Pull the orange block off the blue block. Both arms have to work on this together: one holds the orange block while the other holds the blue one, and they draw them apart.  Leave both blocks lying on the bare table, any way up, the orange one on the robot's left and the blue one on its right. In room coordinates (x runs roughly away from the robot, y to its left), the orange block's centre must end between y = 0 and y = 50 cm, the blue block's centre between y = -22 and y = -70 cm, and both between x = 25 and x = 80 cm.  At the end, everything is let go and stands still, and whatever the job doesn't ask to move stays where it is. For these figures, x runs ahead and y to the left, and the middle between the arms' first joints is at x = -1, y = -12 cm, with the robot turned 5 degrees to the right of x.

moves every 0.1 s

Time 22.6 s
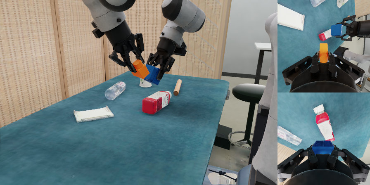C518 R514561484460587470559500420061e619430478 L499540441543585529571448548030e567428377

R490498547510503487490 L488513464490499514490
R490498547509503487490 L488516465490499514490
R490498544508503487490 L489518467490498513490
R489499545507502486490 L490523470490498513490
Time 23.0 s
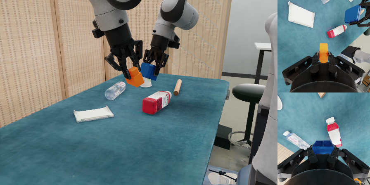C518 R512560500474595483559501419061e615432480 L495545431529594520578465552030e572427376

R489499545508502486490 L491527472490498513490
R488500544508502486490 L492529475491498513490
R487507543509502486490 L494532480490498513490
R487513542509502486490 L496535485490498514490
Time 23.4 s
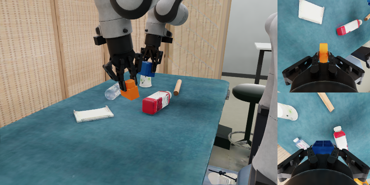C518 R510560513486599490559501419061e610434481 L492552424517598512581480554030e573426376

R487517539509502486490 L498534490490498513490
R488528532507502489490 L499538496492498511490
R488536526505502492490 L500541499494498509490
R490540522503502494490 L498544502495498507490
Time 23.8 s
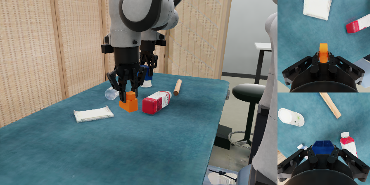C518 R508569524498600499558500419061e599441481 L492562420501600501583499556030e572427377

R493541515502502496490 L497548504498498503490
R493537510 L497547505
R491531504 L496544505
R490521500498501503490 L495536504
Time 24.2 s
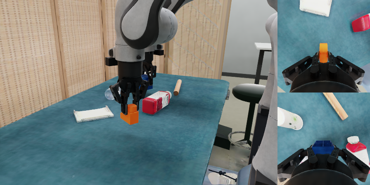C518 R509580528504600502558500419061e591448481 L493572420498600500583502555030e566429378

R490515498498501504490 L494531503
R490511497497502504490 L494526504
R491509496497502504490 L493523504
R491509496497502504490 L493521505
